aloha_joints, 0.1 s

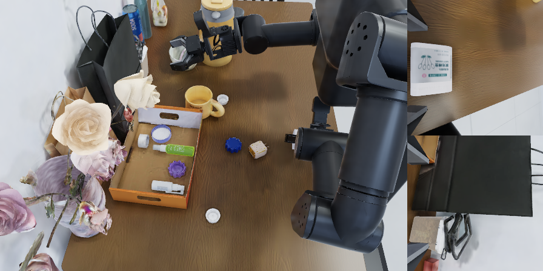R joints 19 -10 0 -107 -7 11 5, 471 -242 168, 96 12 -25, 13 -99 2, 107. L joints -18 48 -104 -128 7 39 4, 3 -6 43, -6 -63 -77, -100 10 -1, 104. Camera 275 698 950, 5 -61 -79, -100 -7 -1
[-0.314, 0.843, -1.820, -2.242, 0.127, 0.681, 0.063, 0.97, 0.336, -0.180, 0.006, -1.875, -0.128, 0.190, 0.082, 1.00]

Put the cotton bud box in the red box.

[-0.300, 0.802, -1.813, -2.197, 0.133, 0.674, 0.067, 0.97, 0.336, -0.180, 0.006, -1.875, -0.128, 0.190, 0.082, 1.00]
